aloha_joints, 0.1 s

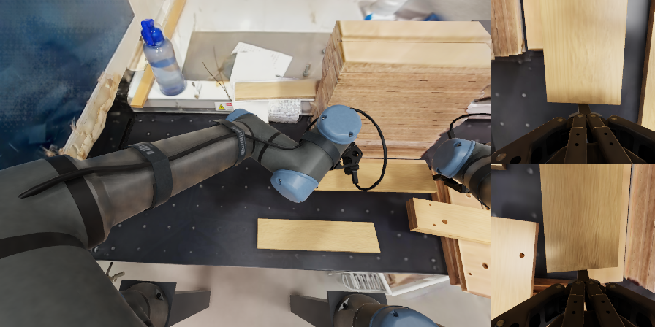R joints -109 -90 -125 -48 95 -110, 396 -554 121, 16 4 -99, 99 1 16, 0. L joints -129 -107 -105 -50 94 50, 392 -161 117, 15 -4 -99, -99 -1 -15, 0. Camera 78 4 742, 48 4 -87, 5 -100 -1
[-2.246, -1.875, -1.825, -0.872, 1.636, 0.874, 0.00, -1.907, -1.572, -2.180, -0.829, 1.665, -1.925, 0.00]

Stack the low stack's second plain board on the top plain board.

[-2.245, -1.834, -1.867, -0.861, 1.628, 0.878, 0.00, -1.887, -1.527, -2.216, -0.840, 1.671, -1.908, 0.00]
